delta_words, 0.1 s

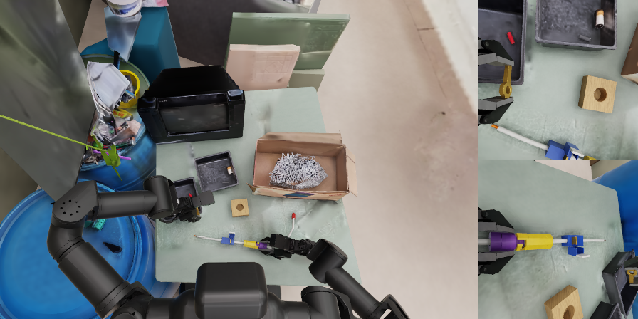R 127 1294 156, -69 71 11, 16 0 99, 26. L -152 1233 284, 24 96 14, 30 6 -95, 44. Camera 1314, 2 92 38, 100 -2 0

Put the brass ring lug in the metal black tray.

R close 26 L right 10 up 7 away 26 tipaway 2 ccw 8 tipright 5 close 44
